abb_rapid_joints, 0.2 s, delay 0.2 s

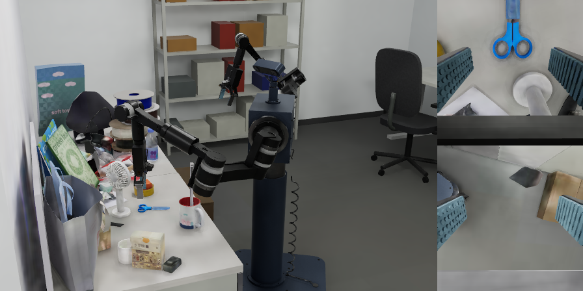R joints 52 0 -108 103 123 -20, 351 -487 204, 29 1 -96, 64 -75 19, 84. L joints -20 38 -70 84 -109 -30, 517 441 71, 0 0 -100, -20 98 0, 75. Torso joints 81. Base. Head 50 37. Camera -109 2111 911, 18 -92 -34, -98 -19 0
T_ROB_R: MoveAbsJ [51.7,0.1,-107.8,102.6,122.8,-20.0], vmax, fine, tool0;
T_ROB_R: g_MoveTo 84.4;
T_ROB_L: MoveAbsJ [-19.9,37.9,-69.6,83.9,-109.2,-30.0], vmax, fine, tool0;
T_ROB_L: g_MoveTo 75.3;
Set_torso [81.0];
Set_base [0.0,0.0,0.0];
Set_head [50.4,37.5];

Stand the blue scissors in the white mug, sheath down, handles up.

T_ROB_L: MoveAbsJ [-14.1,35.0,-73.6,85.4,-103.8,-30.7], vmax, fine, tool0;
T_ROB_L: g_MoveTo 77.8;
Set_head [50.3,37.5];
